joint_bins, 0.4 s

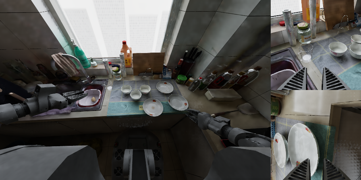R joints -103 -5 45 -131 127 -39 -42, 316 -386 67, 72 14 -68, -67 -13 -73, 26. L joints 97 24 -59 -138 -26 42 -59, 375 381 227, 74 -41 -53, -48 -88 0, 31. Base. Head 0 49. Camera 50 25 650, 65 0 -76, 1 -100 0

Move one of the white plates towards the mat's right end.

139 127 118 137 116 130 130 55 128 128 128 128 128 128 128 69 128 128 128 128 128
